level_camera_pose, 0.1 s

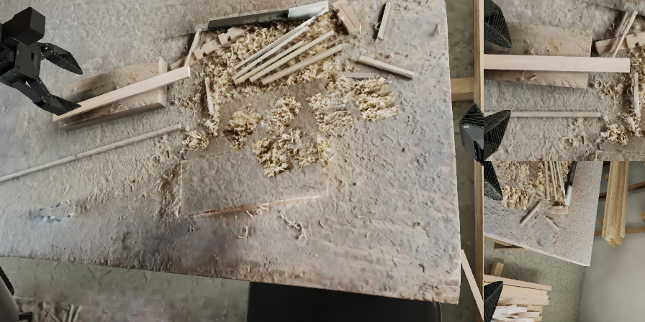R 134 498 220, -17 59 79, 98 2 19, 95. L -613 583 404, 15 99 2, 11 0 -99, 79. Camera 715, -36 88 30, 92 38 0
R534625305483559579598502519095 L347646351515599502511500401079

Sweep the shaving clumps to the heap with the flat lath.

done
